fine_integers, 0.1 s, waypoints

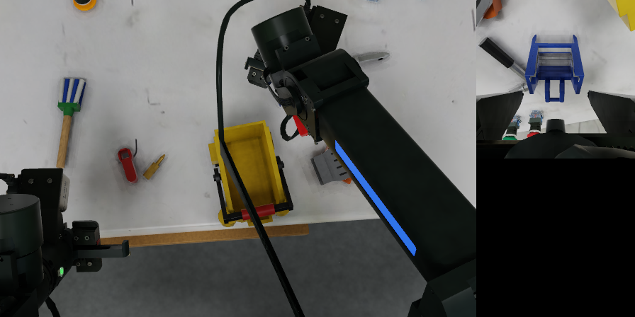R 546 -80 96, 47 -19 -86, 37 93 0, 83. L 319 242 150, 42 0 -91, 1 100 0, 26. Camera 261 33 759, 24 -1 -97, -2 -100 0
54623,-7988,9629,5008,25738,-1326,8290,31905,24240,15035,71,27053,-40,2648

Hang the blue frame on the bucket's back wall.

54810,-8194,7837,5039,25759,-1348,8380,31893,24275,15062,-6,27069,6,2650
